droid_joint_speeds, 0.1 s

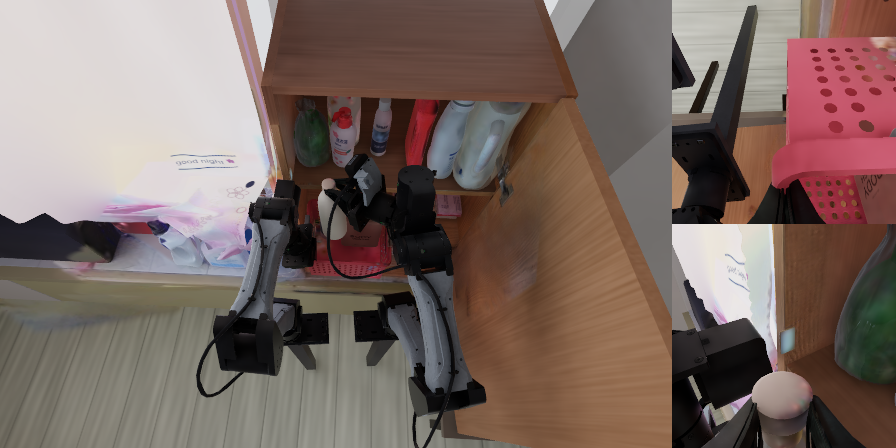R joints 7 41 63 -40 -46 -13, 195 4 371, 58 79 -22, 81 -59 -1, 24. L joints -8 61 56 -83 18 -92, 140 67 145, -2 -31 -95, 99 -10 1, 3. Camera -196 11 972, 46 -1 -89, -5 -100 -1

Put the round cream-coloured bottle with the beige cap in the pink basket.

[0.14, -0.43, -0.41, 0.29, 0.56, 0.20, 0.86, 0.00, 0.00, 0.00, 0.00, 0.00, 0.00, 1.00]
